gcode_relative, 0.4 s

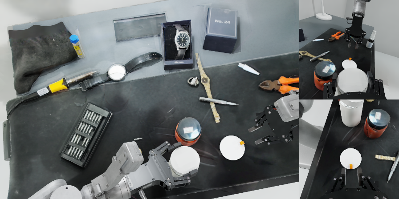R 261 -243 70, -16 69 -71, 97 22 0, 24. L 230 -50 103, 22 -95 -21, -93 -27 25, 64. Camera 137 41 817, 32 -6 -94, -19 -98 0

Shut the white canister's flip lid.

T1 G91 G1 X-1.8 Y11.3 Z-33.5 A0.0 B0.0 C-0.1 S23.5
T2 G91 G1 X-3.8 Y-0.7 Z-6.5 A1.2 B-12.1 C-0.1 S22.4
